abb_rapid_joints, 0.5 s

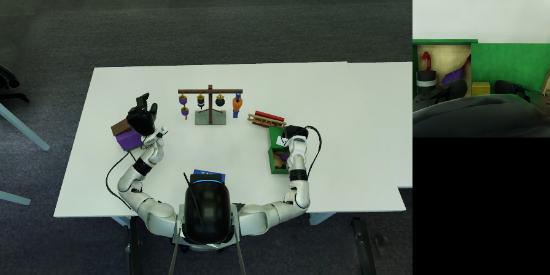R joints -30 -68 17 18 -24 11 31, 343 -334 68, 0 23 -97, 100 0 0, 32, tips -29 67 129, -30 106 124, -56 44 53. L joints -50 54 -35 -11 -3 49 63, 405 197 302, 96 -27 0, 6 22 97, 47, tips 27 55 123, 31 114 125, 53 41 49. Camera -126 -10 995, 48 1 -88, 0 -100 -2
T_ROB_R: MoveAbsJ [-29.5,-68.1,17.3,18.5,-23.8,10.9,30.9], vmax, fine, tool0;
T_ROB_R: g_MoveTo 32.0;
T_ROB_R: Set_thumb [-29.1,66.5,128.8];
T_ROB_R: Set_index [-29.6,105.9,123.6];
T_ROB_R: Set_middle [-56.1,43.8,53.1];
T_ROB_L: MoveAbsJ [-49.8,54.4,-34.5,-11.3,-2.9,49.1,63.4], vmax, fine, tool0;
T_ROB_L: g_MoveTo 46.6;
T_ROB_L: Set_thumb [26.5,55.0,123.1];
T_ROB_L: Set_index [31.2,113.7,125.1];
T_ROB_L: Set_middle [52.8,40.5,48.7];

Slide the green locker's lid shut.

T_ROB_R: MoveAbsJ [-29.2,-68.0,17.4,18.1,-24.1,11.4,30.7], vmax, fine, tool0;
T_ROB_R: g_MoveTo 8.5;
T_ROB_R: Set_thumb [-28.0,72.7,127.4];
T_ROB_R: Set_index [-28.2,101.3,122.7];
T_ROB_L: g_MoveTo 44.8;
T_ROB_L: Set_thumb [26.7,54.4,123.2];
T_ROB_L: Set_index [31.2,113.9,125.1];
